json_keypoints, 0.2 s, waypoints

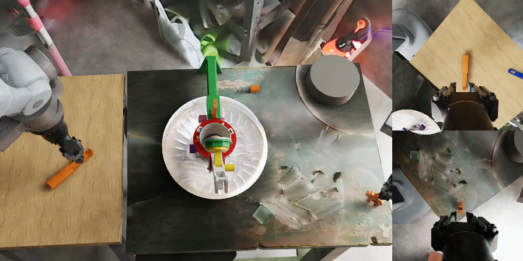R 420 -283 67, 2 2 -100, 85 -53 1, 26. L 447 338 58, 1 -7 -100, 63 78 -4, 31. Camera 92 60 959, 43 4 -90, 8 -100 0
{"right": {"points": [416.9, -285.7, 187.0, 400.2, -271.1, 66.9, 439.3, -295.3, 67.3]}, "left": {"points": [445.0, 346.4, 177.9, 462.6, 358.2, 57.1, 430.9, 318.8, 59.2]}}

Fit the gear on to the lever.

{"right": {"points": [416.7, -285.6, 186.4, 399.5, -270.5, 66.3, 438.9, -294.9, 66.6]}, "left": {"points": [448.2, 349.8, 175.4, 464.7, 366.3, 55.2, 433.3, 328.1, 55.8]}}
